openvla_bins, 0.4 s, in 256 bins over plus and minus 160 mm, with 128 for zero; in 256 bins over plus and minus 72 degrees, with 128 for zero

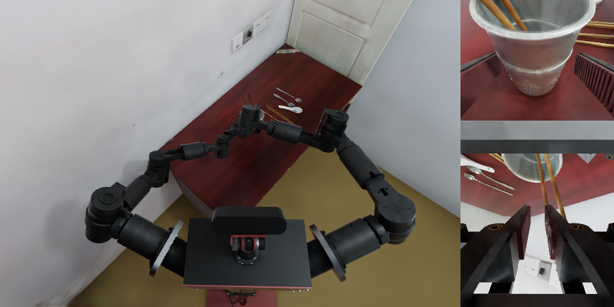R 121 -247 1379, 17 -42 89, -98 3 20, 17. L 144 -180 1505, 50 -30 81, 81 51 -31, 84. Camera 1293, -2 -48 -88

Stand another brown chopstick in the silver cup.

159 158 108 120 116 173 57 93 165 91 128 128 128 255
